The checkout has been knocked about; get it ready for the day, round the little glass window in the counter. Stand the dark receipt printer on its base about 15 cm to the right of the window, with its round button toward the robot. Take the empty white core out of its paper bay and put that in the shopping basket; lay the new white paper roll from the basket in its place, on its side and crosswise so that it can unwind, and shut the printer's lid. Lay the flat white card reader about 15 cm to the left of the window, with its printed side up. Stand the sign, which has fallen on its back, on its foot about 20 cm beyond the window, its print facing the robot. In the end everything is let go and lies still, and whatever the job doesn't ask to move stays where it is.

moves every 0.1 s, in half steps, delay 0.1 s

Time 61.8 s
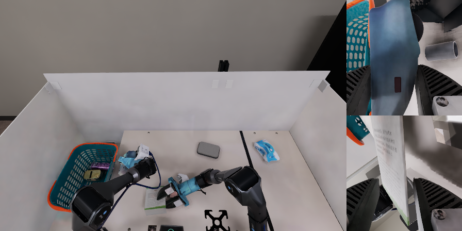C545 R481719327412537472546579460037 L438707371447571546578562494044

R501502506501502497489
R502492505501502497476
R505484506501502497481
R505460506501502497483
R506442504501502497489
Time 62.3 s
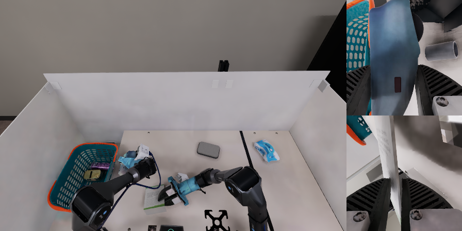C545 R480717328411536472545580461009 L438707371447571546578562494044

R508450499499502494494
R511470495496502491500
R507480501
R504484505
R502490505
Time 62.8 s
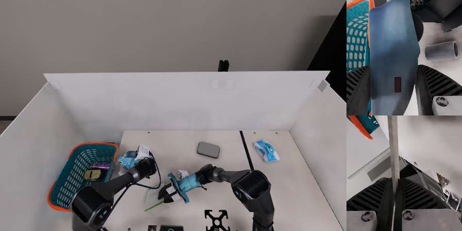C545 R481709328412537472546579459003 L438707371447571546578562494044

R502492505
R503494507
R503494507
R501494506
R501496506
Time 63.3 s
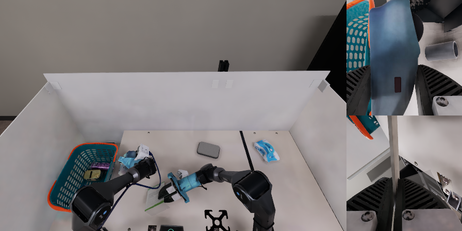C545 R481709328412538472547579460003 L438707371447571546578562494044

hold
hold
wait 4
R508498512507498501506
R513494525516498502500
R529486555534496502500
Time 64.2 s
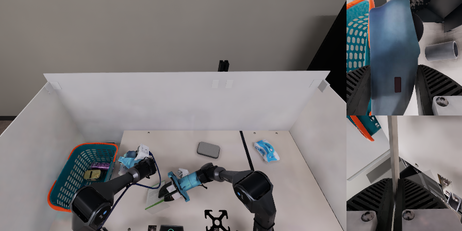C545 R482708330412539474547580462003 L438707371447571546578562494044

R540480576548494505500
R545480592559492504500
R546480593565490504500
R542484589567486503500
R536486587567484503500
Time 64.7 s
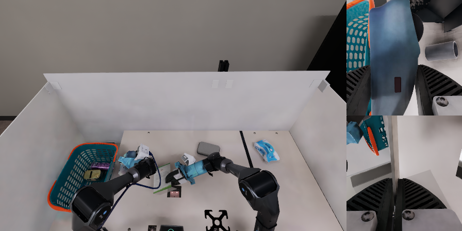C545 R490705347412544485546589493003 L438707371447571546578562494044

R528490584567482503500
R523498582564482502500
R516508576562480501500
R513512573561478499500
R508516571561476499500
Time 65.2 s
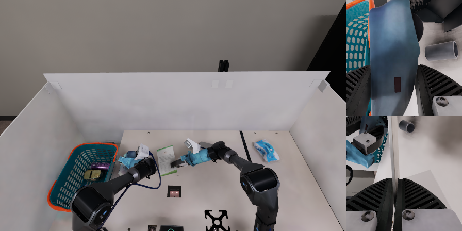C545 R495702365412547497542582540003 L438707371447571546578562494044

R505518570563474498500
R501524567561472499500
R500528564561472499500
R502532558558470498500
R505536555557468496500
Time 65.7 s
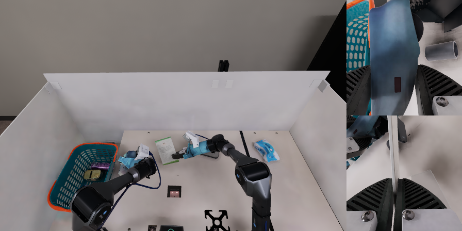C545 R496705380412548502531555578003 L438707371447571546578562494044

R505542546551468497500
R507548536546470495500
R510552517530478498500
R513554505517484499500
R516550493507490501500
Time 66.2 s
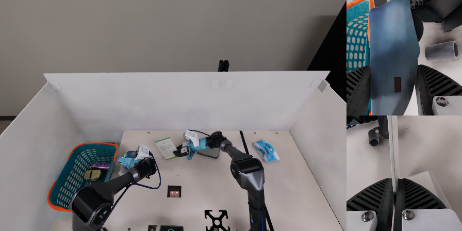C545 R499713390413550502517525595003 L438707371447571546578562494044

R520544487501494502500
R521540484
R522546481
R522554479
R522560479495498498500
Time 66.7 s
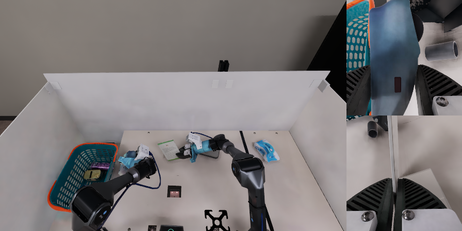C545 R502717390412547502514521597003 L438707371447571546578562494044

R518558481494498496500
R514556483494498496500
R511550484493498494500
R509548485491498495500
R507546486491500495500
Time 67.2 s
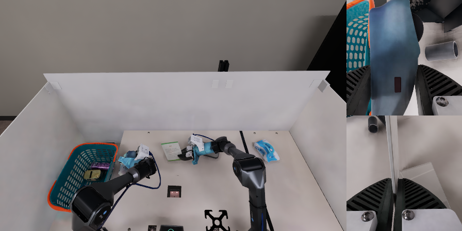C545 R504719389412547502513520597003 L438707371447571546578562494044

R507546486491500495500
R507546486491500495500
R507544486491498495500
R503538488493498494500
R500526491
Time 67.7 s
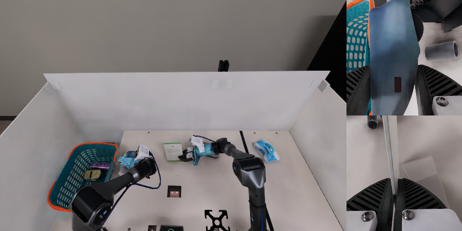C545 R505723388412547501514523596003 L438707371447571546578562494044

R500510496
hold
hold
hold
R500502500502500499522 L496498502497500493490
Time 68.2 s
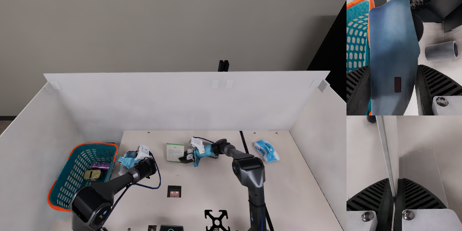C545 R506724387412548500513524596003 L438707371447571546578562494044

R500502500502500499522 L491496504492498488490
R498496501501500502513 L484492507484498470490
R493482503 L475490509477496458490
R502476504 L473488512470498448490
R510472502 L476486515468498442490
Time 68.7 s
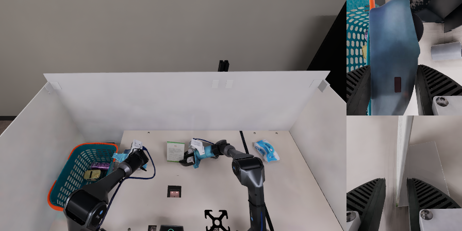C545 R507728386414551500514524596023 L434705372457583537587549492044

R535460504501500502500 L488486512471498441490
R556448508502500499500 L497488508474498442490
R585440524507504486517 L538496487483494451490
R601436540511506475517 L576498475495490459490
R617446557513510459540 L618500456506486464490
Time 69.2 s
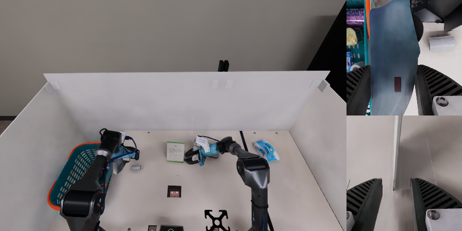C545 R516723389416555502516521596035 L430701372487597519599514493044

R629456563513512450540 L641500444516480467490
R634476561510516448540 L651506437522476466490
R634488556505518447523 L653514441525474463490
R606494542502516460510 L653520450527476457490
R579496530500514471500 L654522458529478452490
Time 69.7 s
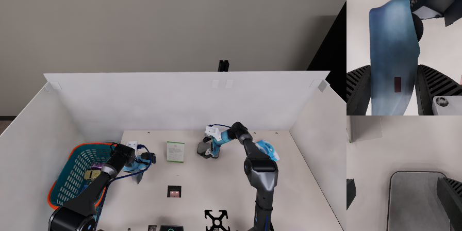C545 R544718403443581514529504595093 L459703357504596529599494509044

R543500514498508486500 L659520473530484449490
R521502504498504495500 L662516485531490447490
R509498500 L667508496529498441490
R504494500 L671502500526502440490
R504494500 L675496499521510438490
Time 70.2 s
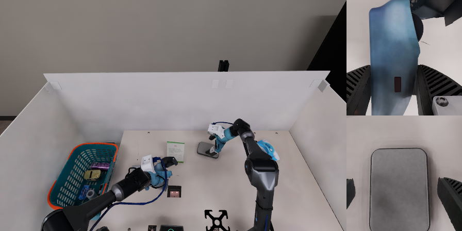C545 R548719404449585515532502595093 L485708351526585545593465512044

R504494500 L677498494515516441490
R504494500 L675500479507526442490
R503496501 L674502468501530443490
L662506456493534446490
L650510449486534449490
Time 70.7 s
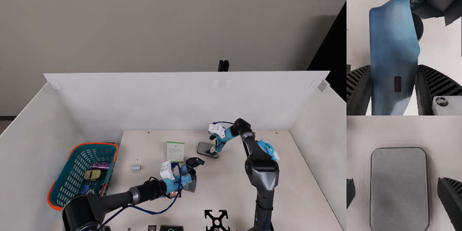C545 R549718404449585515533503595093 L517711349558568546577436499044

L616520451484528459490
L588524456488526468490
L556520473494516476490
L534516487496508482490
L520506496501502487490
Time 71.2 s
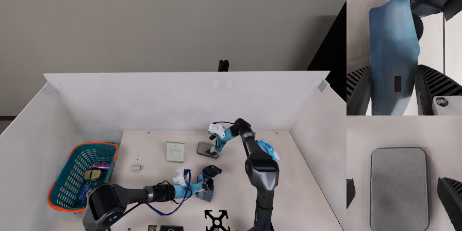C545 R549718404449585515533503594093 L533719342574560530564423493044

L514504498499500487490
L510502498498498490490
L509502496499500492490
L507502497497500493490
L509500496497500493490
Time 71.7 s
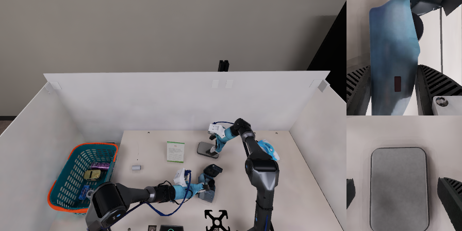C545 R549718404449585515533503594093 L535719342576557530562422492044

L507502497497500493490
L507502497497500493490
L506500495498500495490
L504500498
hold
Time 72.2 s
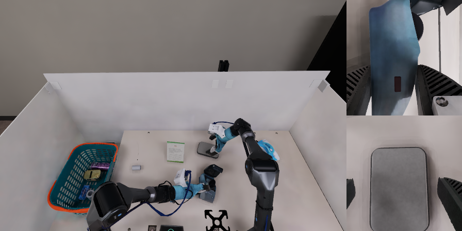C545 R549718404449585515533503594093 L535720342577556530560421493044

hold
hold
hold
hold
R496508502 L499500498
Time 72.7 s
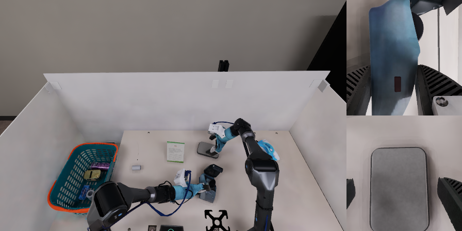C545 R549718404449585515533503594093 L536720342578555530560420493044

R491516504 L497502499
R480534509 L494502501
R471550513 L491504500
R467556515 L487506501500500500514
R464556514 L484508503501500502505
R472542510 L476508504501498502516
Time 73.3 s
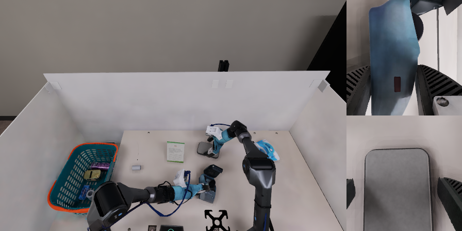C545 R546725406449585514533504594093 L535720341579554529558419493048

R479530507 L468508506502498504511
R487516506 L453504508502500504509
R491510504 L442494508
R493508503 L437468506
R493506503 L435448502
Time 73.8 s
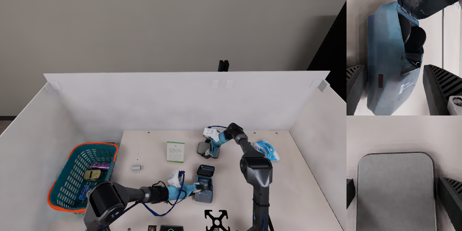C545 R544729406449585514533504594093 L528720342578555530559419494064

R492506501 L445442500
R492506501 L451456498
R494506501 L463486501500498509500
R496504502 L474504505498496510500
L479512507500494509500
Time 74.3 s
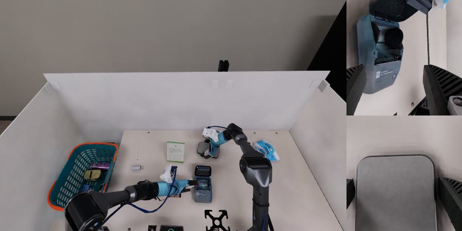C545 R543730407449585515533503594093 L521709341581552527555417492064

L482512508501494508500
L483512510501494508500
L483512510501494508500
L486510508501496506500
L491506504
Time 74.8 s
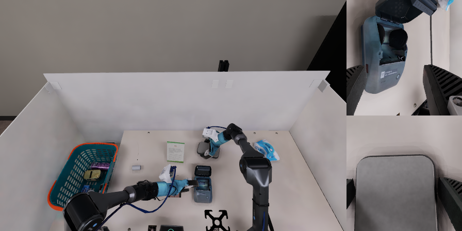C545 R543730407449585515533503594093 L520709342579553529557418493064

L495504502
hold
hold
hold
hold
R500500500500498500460
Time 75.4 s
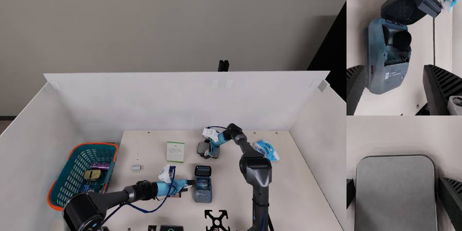C545 R543730407449585515533503594093 L519710342579554529558419493064

R500500500500498500460
R500500500500498500460
R502500499500500500460
R502500499500500500460
hold
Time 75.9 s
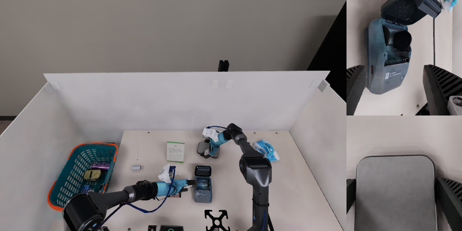C545 R543730407449585515533503594088 L519710342579554529558419493064

hold
R505482498
R507466497
R504430498500506504490
R501396502499512512490
R483372512497524523490 L492486508501496493500
R467362519496534535490 L483472516503492488500
R442364517489538544490 L463436536507484471500
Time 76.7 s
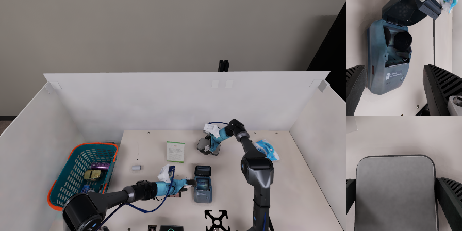C545 R541719408445582516539508592088 L518710343579554530558419494064

R427368513485538550490 L450406551510476458500
R415368505480536553490 L436382559515472450519
R405368498477532556490 L430370560518470446519
R392366489475526557490 L425368558522468446521
R385366483473522558490 L420368557525468447512
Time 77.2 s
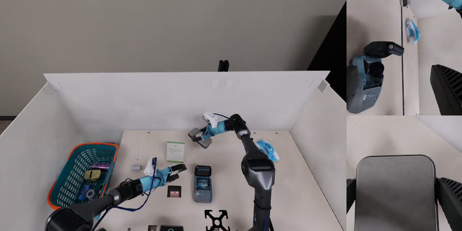C545 R527699411427564523555536576088 L506691354583527549533406496084

R384366480471520557490 L416370562528466450506
R385364477468518556490 L411372566529466452500
R386364476466516557490 L410382568528466455500
R389362477466514557490 L410390568525468458500
R393362475463510556490 L429414556521474469500
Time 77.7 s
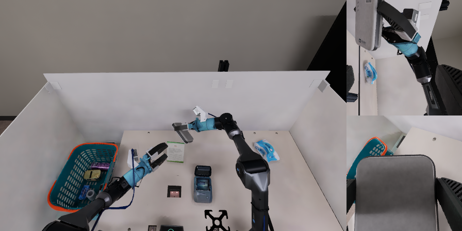C545 R503680407411540520544571555088 L489667368571492570504401484093

R395360475463508556490 L447436548516480477500
R404368475463508554490 L470464531510488487500
R411380476461506550490 L486480517506494493500
R435404483468504541490 L494488511505498496500
R456422489474504531490 L495490509
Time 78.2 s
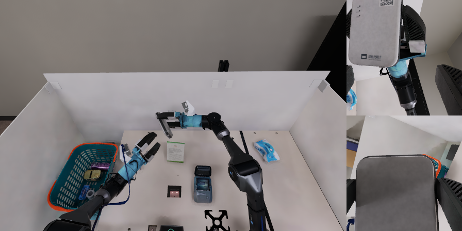C545 R481659402403514519520593532088 L481658374562479576494403477093

R478444495487502519490 L497490508
R494460501494502511490 L499490507
R503470501499502507490 L499492507
R504470498501502506490 L498496505
R504470498501502506490
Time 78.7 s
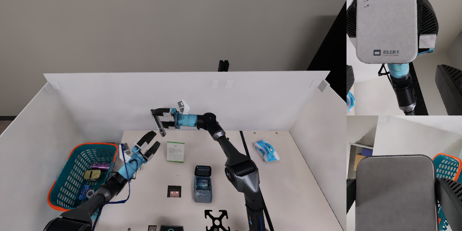C545 R476655401402508518512596524088 L480657375561477575493403476093

R504470498501502506490
R504474498
R504478498
R503480497
R503484497
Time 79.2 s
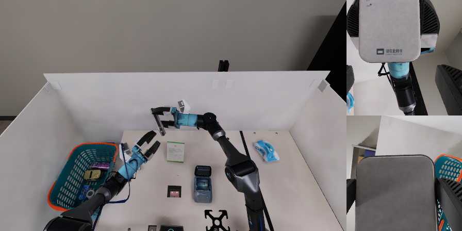C545 R476653401402506519510597523088 L480657375561477575493403476093

R501490497
R502496499
hold
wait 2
L509498505
L517496510498498501500
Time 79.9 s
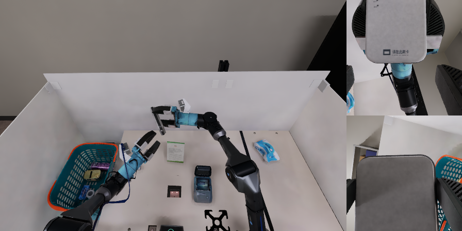C545 R476651401402505519510597524088 L480657376561476576493403476093

L530492524497496499500
L544492535496494500500
L534494546496494500500
L519494553496494502500
L500494555
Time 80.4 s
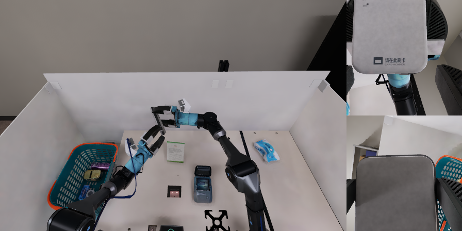C545 R477651402402505520510597524088 L486654382559476577493403475093

R497502497 L489492555
R496504495 L486494541
R496504495 L489496529
R497504497 L498502514
R498504496 L504504505
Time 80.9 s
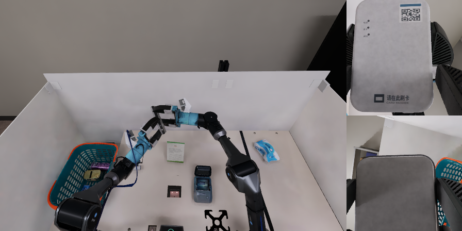C545 R477651402402505521510597524088 L484653392557476579493403475093

R499504498 L504506500
R499504498 L505506498
R499504498 L505506498
L505506498
L504504498
